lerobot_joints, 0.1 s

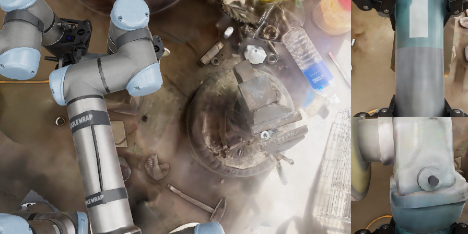R joints -38 -132 -54 -84 104 112, 535 303 283, -20 15 -97, -86 -49 10, 59. L joints -53 -95 -104 -79 81 97, 482 397 288, -2 -21 -98, -86 -49 13, 56. Camera 387 -6 1242, 13 10 -99, 58 -81 0
{"right_j1.pos": -38.4, "right_j2.pos": -131.9, "right_j3.pos": -53.8, "right_j4.pos": -84.2, "right_j5.pos": 104.4, "right_j6.pos": 111.9, "right_grip.pos": 67, "left_j1.pos": -53.3, "left_j2.pos": -95.2, "left_j3.pos": -103.9, "left_j4.pos": -79.2, "left_j5.pos": 81.1, "left_j6.pos": 96.6, "left_grip.pos": 64}

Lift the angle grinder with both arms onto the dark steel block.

{"right_j1.pos": -38.0, "right_j2.pos": -128.4, "right_j3.pos": -61.1, "right_j4.pos": -81.0, "right_j5.pos": 105.6, "right_j6.pos": 112.2, "right_grip.pos": 22, "left_j1.pos": -53.2, "left_j2.pos": -93.0, "left_j3.pos": -107.9, "left_j4.pos": -79.2, "left_j5.pos": 82.0, "left_j6.pos": 96.5, "left_grip.pos": 18}
